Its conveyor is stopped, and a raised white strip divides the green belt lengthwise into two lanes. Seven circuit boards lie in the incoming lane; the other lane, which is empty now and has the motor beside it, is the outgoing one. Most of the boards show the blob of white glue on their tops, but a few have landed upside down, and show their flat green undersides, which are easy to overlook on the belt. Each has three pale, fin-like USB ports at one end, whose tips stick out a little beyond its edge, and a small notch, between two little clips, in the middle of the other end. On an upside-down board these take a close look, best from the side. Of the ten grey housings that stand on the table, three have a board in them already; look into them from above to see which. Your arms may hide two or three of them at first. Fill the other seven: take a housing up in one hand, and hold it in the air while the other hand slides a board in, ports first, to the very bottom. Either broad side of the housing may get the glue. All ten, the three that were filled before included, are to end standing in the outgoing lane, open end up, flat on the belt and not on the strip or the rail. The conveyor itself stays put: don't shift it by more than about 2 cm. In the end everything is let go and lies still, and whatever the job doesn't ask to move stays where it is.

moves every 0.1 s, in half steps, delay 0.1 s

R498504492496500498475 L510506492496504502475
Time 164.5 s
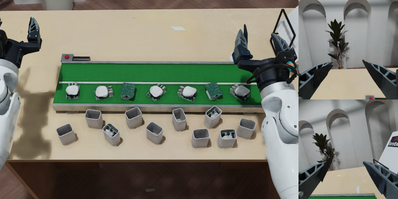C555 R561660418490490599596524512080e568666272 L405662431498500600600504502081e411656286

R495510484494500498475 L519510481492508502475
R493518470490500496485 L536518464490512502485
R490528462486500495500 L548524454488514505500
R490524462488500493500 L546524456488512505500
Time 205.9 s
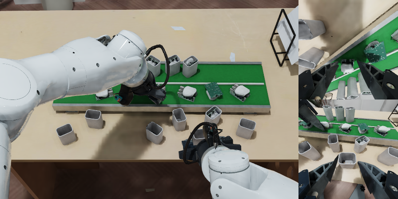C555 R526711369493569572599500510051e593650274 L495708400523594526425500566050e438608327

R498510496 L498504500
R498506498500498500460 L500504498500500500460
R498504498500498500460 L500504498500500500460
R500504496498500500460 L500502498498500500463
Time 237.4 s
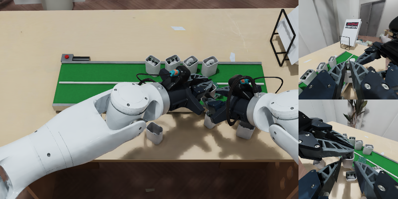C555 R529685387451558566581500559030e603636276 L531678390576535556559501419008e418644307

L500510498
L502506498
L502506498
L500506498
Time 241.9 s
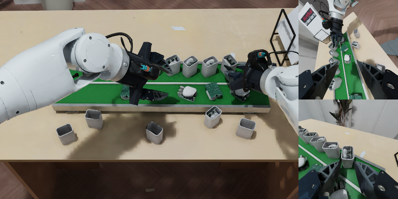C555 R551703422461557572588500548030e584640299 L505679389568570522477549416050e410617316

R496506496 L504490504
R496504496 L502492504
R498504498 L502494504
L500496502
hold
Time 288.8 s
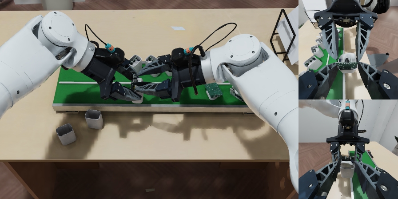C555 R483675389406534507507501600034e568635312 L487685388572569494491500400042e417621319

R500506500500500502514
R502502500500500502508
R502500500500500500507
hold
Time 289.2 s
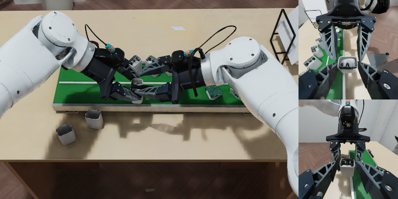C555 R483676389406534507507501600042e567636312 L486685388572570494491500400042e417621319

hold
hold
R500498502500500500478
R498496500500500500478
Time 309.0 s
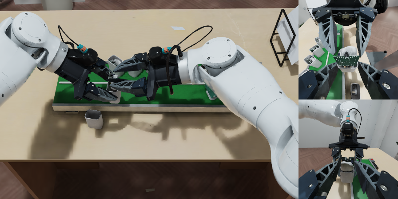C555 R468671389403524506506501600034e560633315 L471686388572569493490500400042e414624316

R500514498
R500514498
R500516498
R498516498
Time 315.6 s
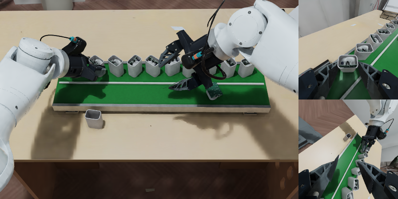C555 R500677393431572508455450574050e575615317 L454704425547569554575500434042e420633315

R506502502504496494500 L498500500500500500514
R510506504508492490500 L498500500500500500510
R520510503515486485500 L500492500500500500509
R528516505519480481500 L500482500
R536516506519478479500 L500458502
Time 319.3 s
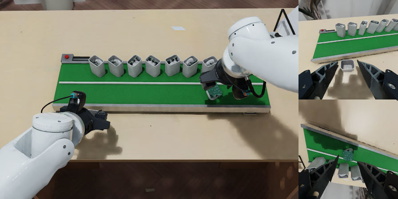C555 R539697400490594532405500470050e581603315 L454701382514570570598500480051e397650275

hold
R500508500 L502508504
R498516500500498500500 L502516508500498500500
R500534498 L500532508
R500544498500496500500 L502542508500496500500
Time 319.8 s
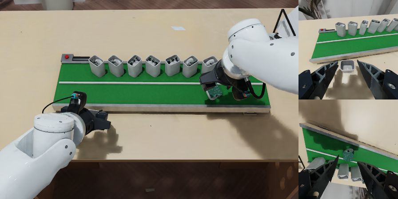C555 R539699400489594533405500469050e580604316 L454704384514569571598500481051e398651275

R500544496 L500542504
R498538496 L502534500
R498526498 L500524500
R498520498e488500507 L500520498
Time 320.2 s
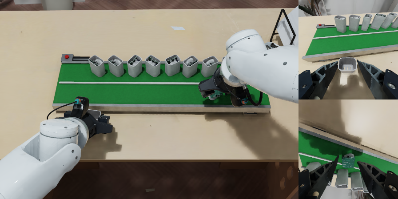C555 R539706400489594533405501468050e579606316 L454711384513569571598500483051e400653275

R500512500e490494504 L500512498
R500506502 L500508498
R498500502500500502460 L502506500500500500460
R498500500500500502460 L502504500500500500460
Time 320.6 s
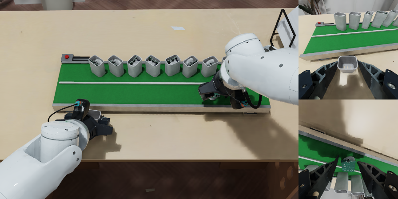C555 R539708400489594533405500467037e577606317 L454712384512569571599500483042e401653275

R500500500500500500463 L502504498500500500460
R500500500500500500466 L500502498500500500460
R500500500500500500466 L500502498500502500460
R500500500500500500466
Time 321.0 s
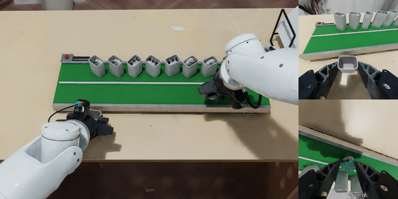C555 R539708400489594533405500467034e578606317 L454712384513569571598500483042e401653275

R500486500 L500488498
R500472500 L500474498
R500446502 L498446502
R500428502 L498426504
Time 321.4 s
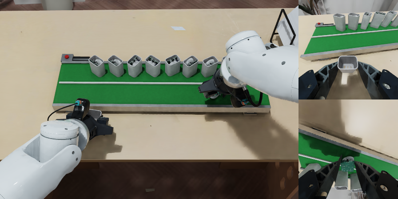C555 R539703399489594532405500467034e579604316 L454708383513570570598500482042e400652275

R498448504 L498446508
R498478504 L498474508
L498494502
L498496502
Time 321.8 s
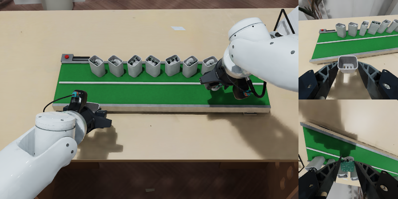C555 R539697400489594533405500467034e580601316 L454702384513569571598500482042e399651275

L498496502
L498496502
L500496502
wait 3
R494498500496506506490 L500498502500504500490
R488494499494510510490 L502496502500508500490
R478488497491518516490 L504496502500516502490
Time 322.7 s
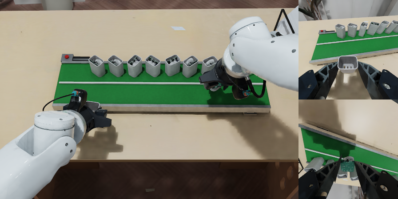C555 R538696400486594531404496471034e580601316 L455701384515569571598500480042e397650276

R464484494487524525490 L508496502500524502490
R460480496485524527490 L506494504500526502490
R458480496485524525490e490494504 L504492504498526502490
R458480496485524525490e488494507 L506490504498528500490
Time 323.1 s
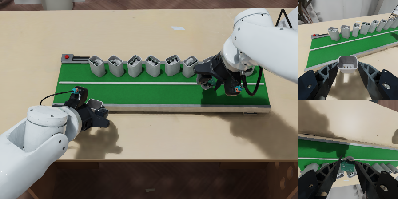C555 R529692398473593524404475490034e580601316 L457699384528569567593500462042e394645278

R458478498487524523490 L506488506500528500490
R460478498485526523490 L504490506500528502490
R456478496483524525490 L506492506500528502490
R458480496483524523490 L504490508500526502490
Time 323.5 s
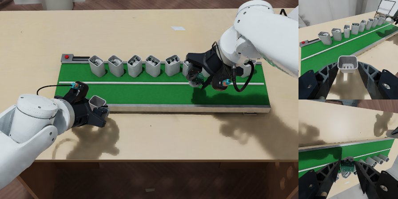C555 R520688396461590519410459510034e578601317 L460697385541569559582500443042e391640281

R458480496483524523490 L506490506500526500490
R456480494483524523490 L506488506500526500490
R458482494481524523490 L504490506500528502490
R458482494481524521490 L506490508500528502490
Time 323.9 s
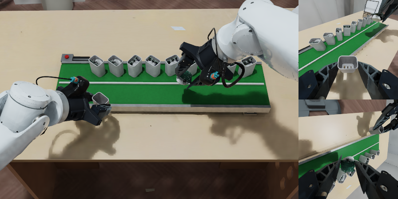C555 R511683395449585515421447532034e578603317 L462695385552569550569500428042e390636286

R458482496481524521490 L506490506500526500490
R456480494479522521490 L510488506500526500490
R458482494477522521490 L508490506500528500490
R456480494477524521490 L510488508500528500490
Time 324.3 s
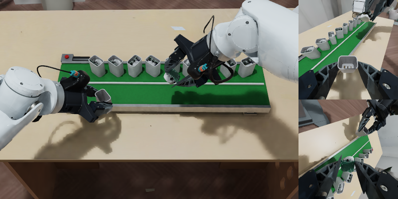C555 R503678393438578512437442552034e577604317 L465692386561569539553500415042e392633291

R456482494477524521490 L508490508500526500490
R455482490477520521490 L510488506500526500490
R455482490475520521490 L508490506498528500490
R456482492475520519490 L510490506500528500490
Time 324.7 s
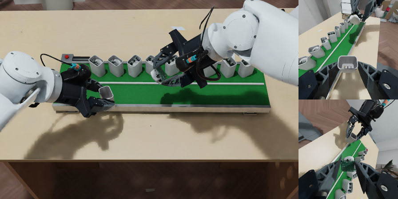C555 R494674392429569510456445571034e576607318 L467690387568569526535500406042e395631297

R456482494475520519490 L510488508500526500490
R456482492473520519490 L510490506500528500490
R456484492473520519490 L510488506500528502490
R456482492473518519490 L510490506498526502490
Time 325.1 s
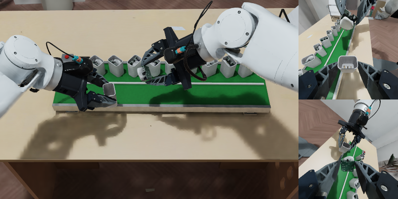C555 R485669391421560509475455586034e574610318 L469688387571569512516500401042e401629305

R453482490471518519490 L512488505500528500490
R453482490471518519490 L508490506500526500490
R457484490473516519490 L506492506500524500490
R472492493483510513490 L504496504498514500490
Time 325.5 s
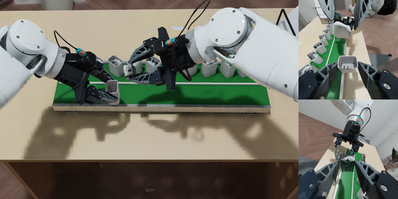C555 R477664389414550508492471595034e573613318 L471686388573569498497501400042e409626312

R476498495483510511490 L504498502498508502490
R474496497479512513490 L500500500500508502490
R476498497483510511490 L500498500500506500490
R480502501485508511490
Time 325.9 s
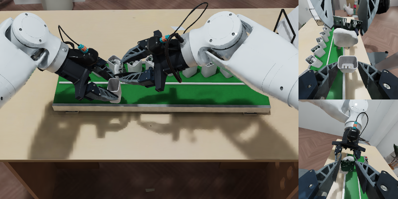C555 R472663388411544508501483599034e572616318 L472685388572569494492501400042e413625315

R482502503483508511490e488526499
R484506501482508509490 Le498486504
R486504501486506509490 Le498484506
R486506503486506509490 L492504500
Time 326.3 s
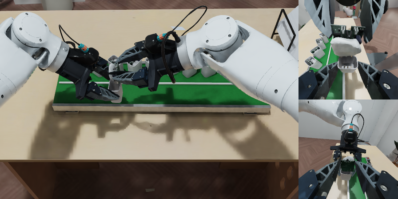C555 R469663389408539508506494600034e570619318 L472685388572569494491500400042e413624316

R484504503486508507490
R488506501490504504490
R492502498
R498502500
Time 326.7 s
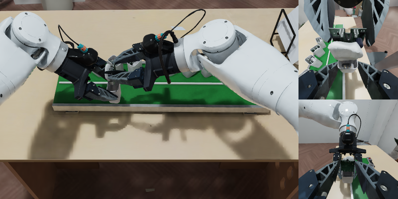C555 R467663389407536508509500600034e569621318 L471685388572569494491500400042e413624316

hold
hold
hold
R500508500
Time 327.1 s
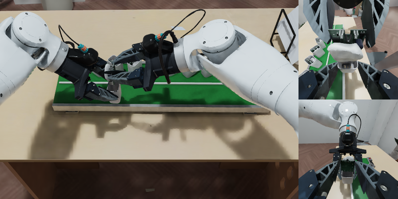C555 R467663389407536509509500600034e569621318 L471685388572569494491500400042e413623316

R500512500
R502514498
R502516498502498500490
R502518500
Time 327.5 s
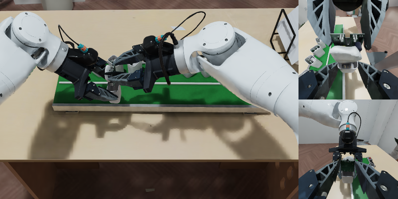C555 R468665389407535508509500600034e568622318 L471685388572569494491500400042e413623316

R500520500
R500514498
R500516498
R500516500
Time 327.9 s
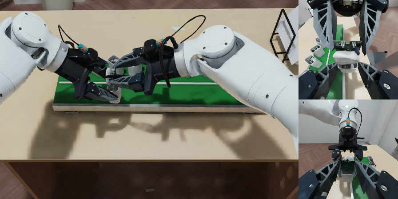C555 R468667389407535508509500600034e567623318 L471685388572569494491500400042e413623316

R500516498
R500516498
R500518500
R500516498
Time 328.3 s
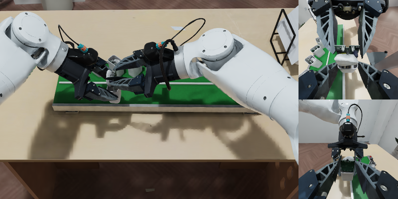C555 R468670389407535508509500600034e566624317 L471685388572569494491500400042e413623316

R500514498
R500516498
R500516500
R500516498
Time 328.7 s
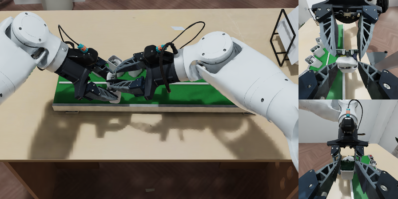C555 R468672389407535508509500600034e565625317 L471685388572569494491500400042e413623316

R500516498
R500516498
R500516498
R500516500
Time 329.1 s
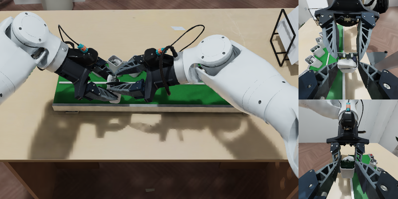C555 R468674389407535508509500600034e564626317 L471685388572569494491500400042e413623316

R500514498
R500510498500500500514
R500506498500500500508
R500504500500500500507
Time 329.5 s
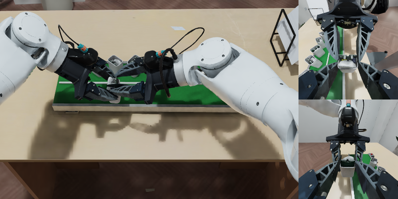C555 R468676389407535508509500600042e563627317 L471685388572569494491500400042e413623316

hold
hold
hold
R504500500500500500478
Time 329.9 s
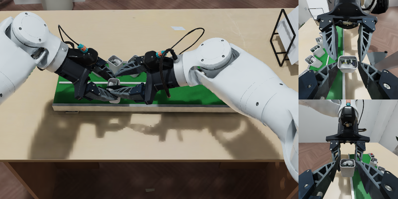C555 R468676389407535508509500600042e563627317 L471685388572569494491500400042e413623316

R506498500500500500478
R510496502500502500474
R514496507500504498485 L504500496
R508502504500500498493 L504500498
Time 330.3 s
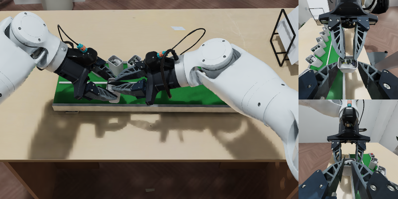C555 R469676389407535508509500600008e564627317 L471685388572569494491500400042e413623316

R504508502
R502514502
R500518498
R500516500
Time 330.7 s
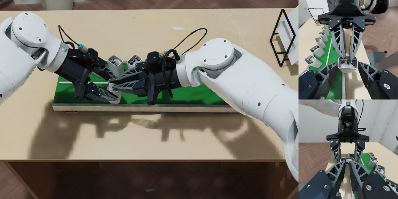C555 R469677389406535508508500600007e563627317 L471686388572569494491500400042e413623316

R500500500500500500500
R500500500 L502496502
L502496502
hold
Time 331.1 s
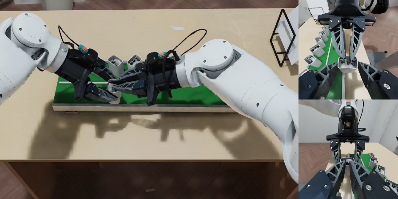C555 R469677389406534508508500600007e563627317 L471686388572569494491500400042e413623316

hold
R510494500
R520484497
R530476499 L494500508500494500490
R532470500 L485504513500486502490
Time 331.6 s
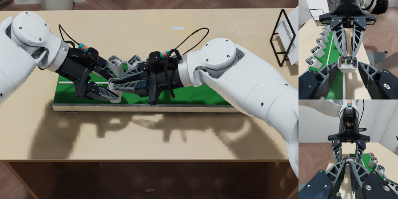C555 R471675388407535508508500600007e566626317 L472685389573569495492501400042e412623316

R526472503 L469504530498474502490
R522476501 L458504540498468500490
R516482499500500502540 L450504548500464500490
R512484501500500502540 L446506551498462502490
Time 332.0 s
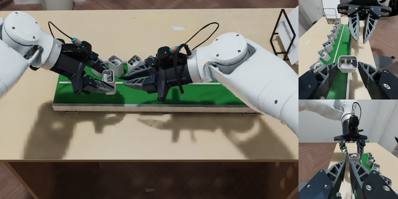C555 R476671388407535508508500600019e570625316 L465684397572568510514501401042e410623314

R506490502500500500530 L450504548498464502490
R504492502500500500511 L450504550500464502490
R502494500 L446504551500462502490
R502496500 L448504551498462500490
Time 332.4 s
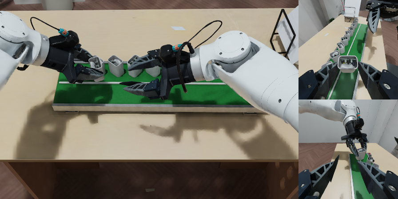C555 R476670388407535508508500600049e572624316 L456683408567569529539501408042e408623313

R500496502 L450504550498464500490
R502496502 L450506550498464502490
R502496502 L450508550498464502490
L452510548500464500490
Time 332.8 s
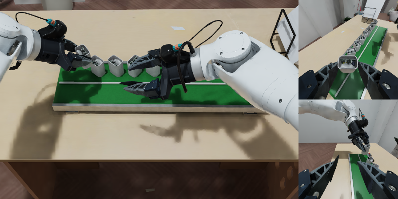C555 R477670388406535508509500600049e572624315 L447683419557569545561500421042e408624312

L462532538500462500490
L471554525498464500490
L488566507496468500490
L496560498498472500490
